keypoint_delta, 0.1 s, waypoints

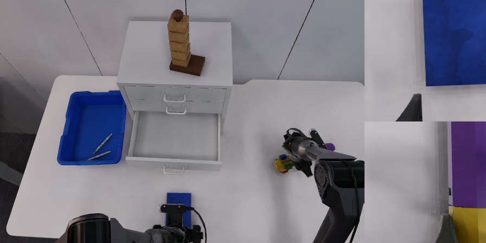R 401 986 349, 38 92 13, 33 0 -95, 44. L -51 970 93, 2 98 20, 100 -1 -2, 98. Camera 1014, -3 89 46, 100 4 0

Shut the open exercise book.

R499499500515501458486501541 L499506504504501501495500500
